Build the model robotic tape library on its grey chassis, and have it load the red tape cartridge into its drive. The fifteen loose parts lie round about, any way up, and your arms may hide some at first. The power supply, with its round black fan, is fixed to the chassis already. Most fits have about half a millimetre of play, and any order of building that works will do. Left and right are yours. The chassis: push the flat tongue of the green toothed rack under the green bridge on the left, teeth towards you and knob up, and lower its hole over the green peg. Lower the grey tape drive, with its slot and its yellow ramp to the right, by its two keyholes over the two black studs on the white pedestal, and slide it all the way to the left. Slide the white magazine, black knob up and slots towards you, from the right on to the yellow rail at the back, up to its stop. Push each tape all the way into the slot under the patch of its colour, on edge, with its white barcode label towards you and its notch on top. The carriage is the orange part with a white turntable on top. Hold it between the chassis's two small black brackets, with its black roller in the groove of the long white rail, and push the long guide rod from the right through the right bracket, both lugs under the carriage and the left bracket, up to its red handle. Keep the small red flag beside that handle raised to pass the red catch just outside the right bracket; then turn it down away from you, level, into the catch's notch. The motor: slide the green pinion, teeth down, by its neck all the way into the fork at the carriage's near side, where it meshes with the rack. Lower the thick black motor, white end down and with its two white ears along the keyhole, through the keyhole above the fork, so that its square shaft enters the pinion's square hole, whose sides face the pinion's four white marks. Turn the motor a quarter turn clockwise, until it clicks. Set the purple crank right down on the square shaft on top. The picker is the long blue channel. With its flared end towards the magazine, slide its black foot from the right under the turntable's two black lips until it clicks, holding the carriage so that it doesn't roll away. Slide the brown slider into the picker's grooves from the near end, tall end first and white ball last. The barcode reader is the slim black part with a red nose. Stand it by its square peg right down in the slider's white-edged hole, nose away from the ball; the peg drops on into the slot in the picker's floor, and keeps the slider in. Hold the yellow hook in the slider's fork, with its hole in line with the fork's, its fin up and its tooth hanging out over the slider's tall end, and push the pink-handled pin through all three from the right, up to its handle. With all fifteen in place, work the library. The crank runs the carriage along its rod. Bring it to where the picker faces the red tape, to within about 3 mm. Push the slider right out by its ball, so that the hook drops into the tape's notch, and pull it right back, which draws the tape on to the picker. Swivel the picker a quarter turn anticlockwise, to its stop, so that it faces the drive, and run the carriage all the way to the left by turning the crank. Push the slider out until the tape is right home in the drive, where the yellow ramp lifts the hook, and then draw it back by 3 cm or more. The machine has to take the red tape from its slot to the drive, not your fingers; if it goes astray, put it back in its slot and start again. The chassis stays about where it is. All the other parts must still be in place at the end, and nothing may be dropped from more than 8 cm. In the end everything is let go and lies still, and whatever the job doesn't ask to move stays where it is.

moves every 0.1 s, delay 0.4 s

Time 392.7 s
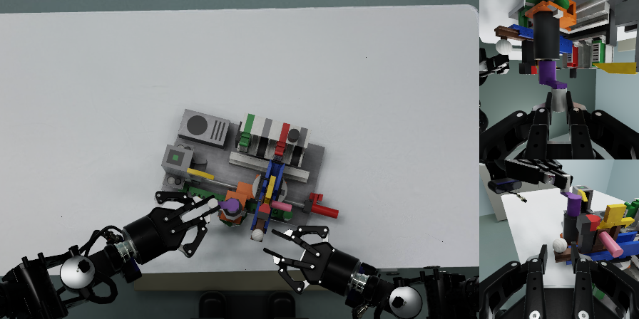C578 R519790271412525539541500591036e611721249 L493772286583526550448501586019e403709238

hold
hold
R495501502
R490502504
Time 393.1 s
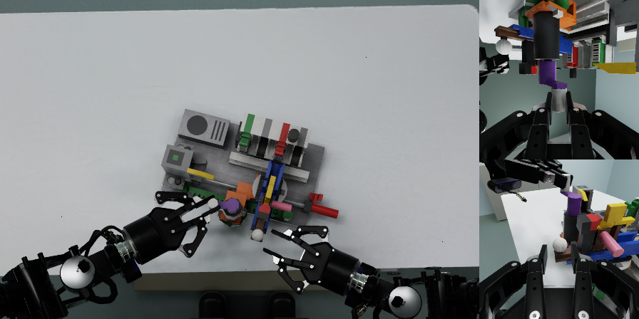C578 R519790271412526540541500591036e612722248 L493772286583526550448501586019e403709238

R489502504
R491502503e499507497
R492502502e501507495
R494503501
R494503501
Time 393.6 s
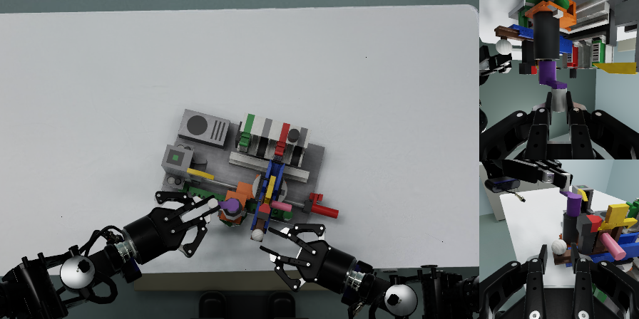C578 R517791272412526540541500591036e611723249 L493772286583526550448501586019e403709238

R493502502
R494502501
R496500500499500500492
R499500500499500500492
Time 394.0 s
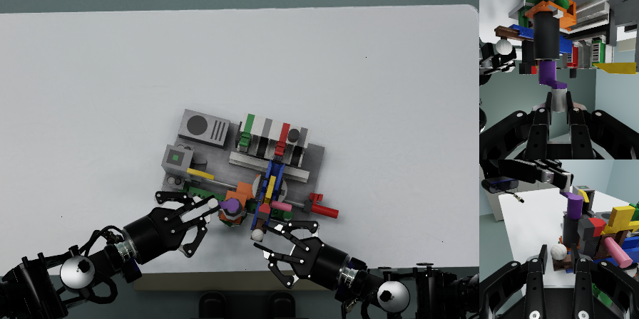C578 R514792273412526540541500591036e610725248 L493772286583526550448501586019e403709238

R499499499500500501494
hold
hold
hold
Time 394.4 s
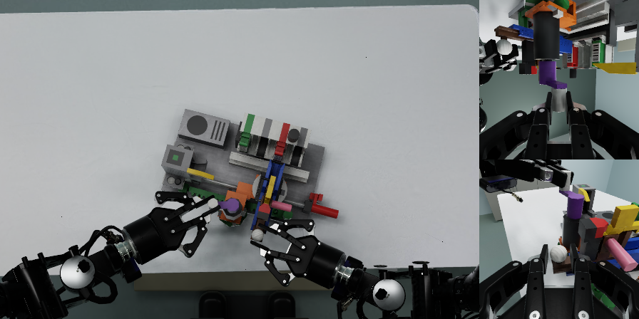C578 R513792274412526540541500591029e609726249 L493772286583526550448501586019e403709238

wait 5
R502500508
R504500515
R504499519
R505499519
R505499519
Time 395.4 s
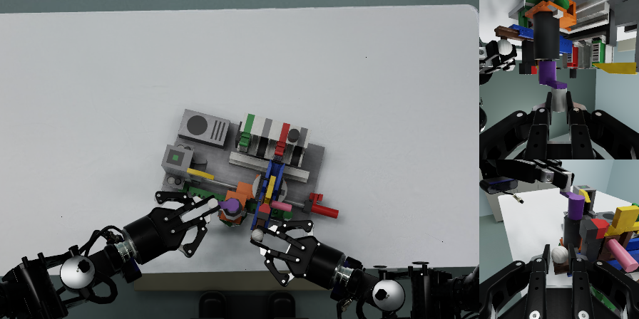C578 R513792274412526540541501591028e609726249 L493772286583526550448501586019e403709238

R505500518
R503499512
R502499509e504501497
R502499509e504501496
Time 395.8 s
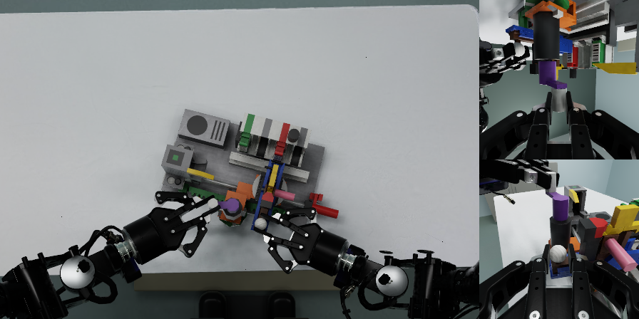C578 R515792281412525540541501591028e608724250 L493772286583526550448501586019e403709238

R504502507
R503502506
R503501507
R502500507
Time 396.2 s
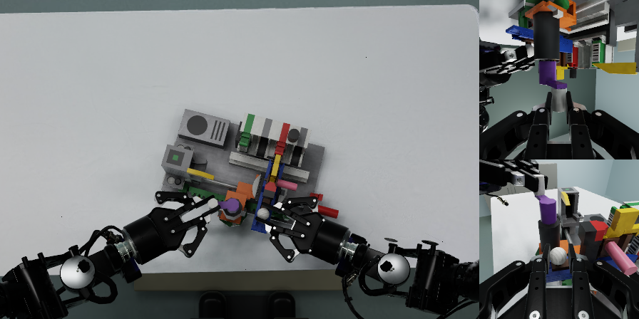C578 R515792286412525540541501591028e608724250 L493772286583526550448501586019e403709238

R502499507
R502499508
R501499507
R500499504e503502497
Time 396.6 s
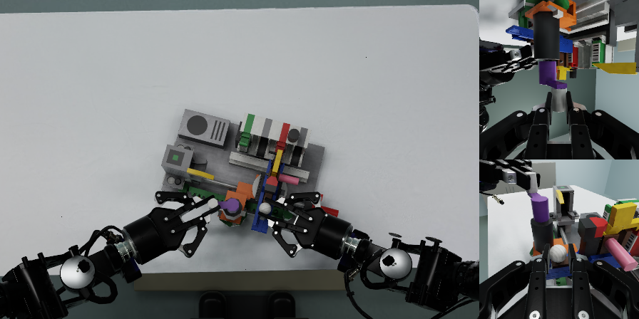C578 R517792288412526540542501591028e608724250 L493772286583526550448501586019e403709238

Re503502496
R502501500
R502502500
R502501501
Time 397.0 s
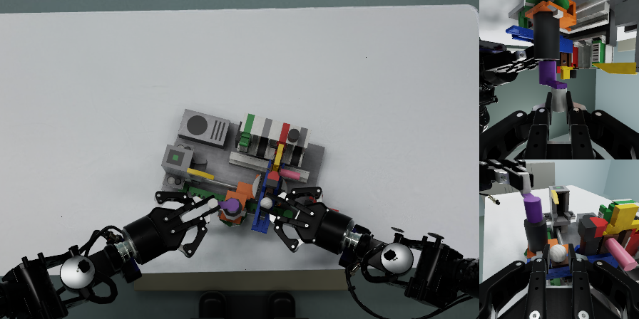C578 R517792290412525540541501591028e608724250 L493772286583526550448501586019e403709238

hold
hold
R500500497
R498500492
R497500489
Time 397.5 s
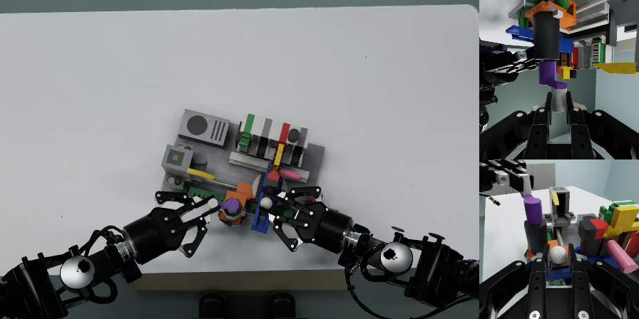C578 R517792290412525540541501591028e609724249 L493772286583526550448501586019e403709238

R496501486
R496501484
R495500481
R495500480
